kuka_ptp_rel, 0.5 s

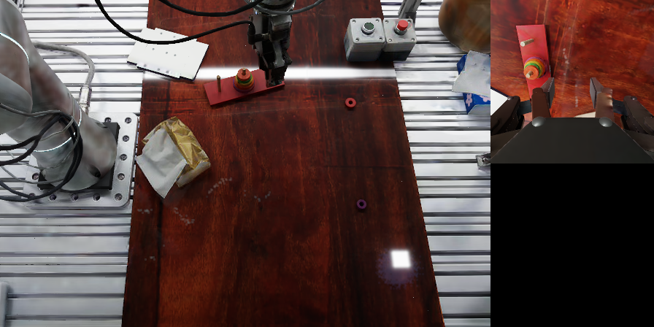R joints 16 0 15 135 0 45 15, 398 114 169, 0 0 -100, 28 -96 0, 44. Camera 360 -353 847, -1 38 -93, 100 0 0

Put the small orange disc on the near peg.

PTP_REL {A1 1.48, A2 -0.63, A3 1.63, A4 1.71, A5 -0.27, A6 2.40, A7 2.34}
GRIP(43.9)
